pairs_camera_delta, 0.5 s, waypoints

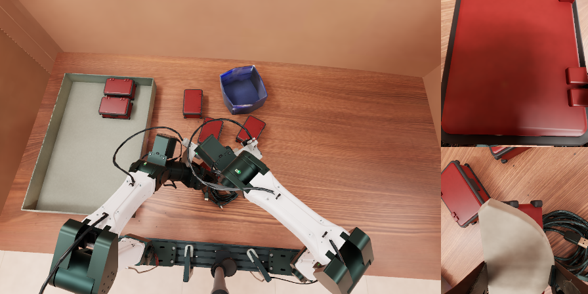R 21 50 746, -3 -6 100, 58 82 7, 45. L -40 90 802, 79 16 59, 54 25 -80, 72. Camera 893, 1 -33 -94

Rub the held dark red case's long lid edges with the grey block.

R: position x=+15 y=-6 z=+5 rotation rx=-2.6 ry=-1.1 rz=+3.0 grip=-45 | L: position x=+4 y=-4 z=-6 rotation rx=+2.3 ry=+1.7 rz=+0.2 grip=-42
